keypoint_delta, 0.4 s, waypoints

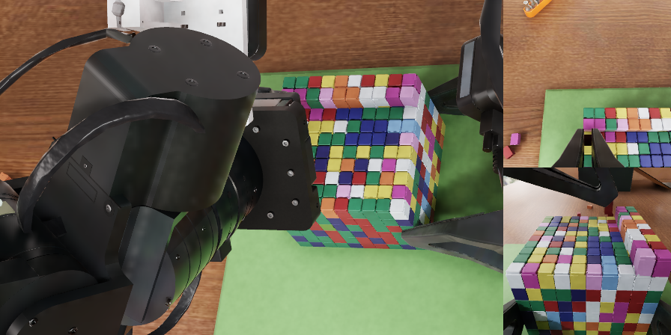R -151 670 336, -98 14 17, 17 0 99, 81. L -228 613 361, 13 67 73, 98 0 -18, 6. Camera 698, -33 83 44, 93 37 0

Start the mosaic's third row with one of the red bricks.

R500500500501500505499500496 L500501503496500502505500500
